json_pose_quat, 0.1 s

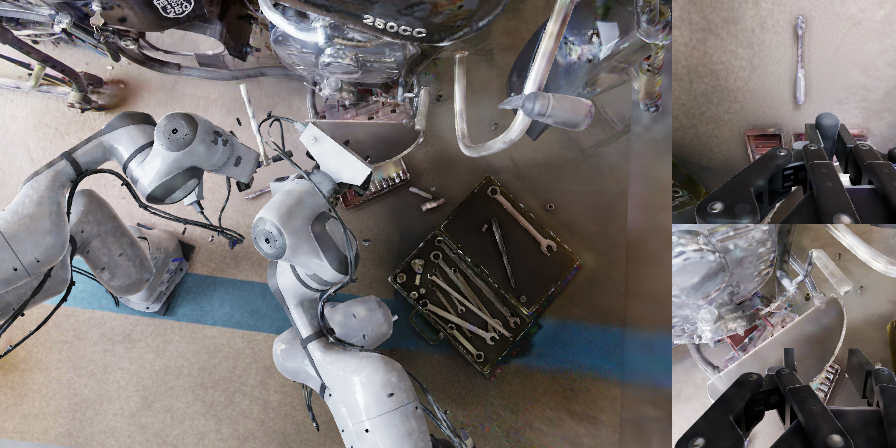R 361 -160 392, 71 -17 -69, -27 -96 -5, 47. L 272 58 269, 14 -15 -98, 76 65 1, 19. Camera 76 -234 1447, 13 5 -99, 38 -93 0
{"right": {"position": [0.361, -0.160, 0.392], "rotation": [0.033, 0.909, -0.134, 0.394], "gripper": 0.047}, "left": {"position": [0.272, 0.058, 0.269], "rotation": [0.094, 0.417, 0.903, -0.038], "gripper": 0.019}}

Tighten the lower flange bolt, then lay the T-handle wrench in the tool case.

{"right": {"position": [0.360, -0.136, 0.394], "rotation": [0.067, 0.904, -0.056, 0.418]}, "left": {"position": [0.290, 0.082, 0.317], "rotation": [0.096, 0.488, 0.866, -0.039], "gripper": 0.000}}
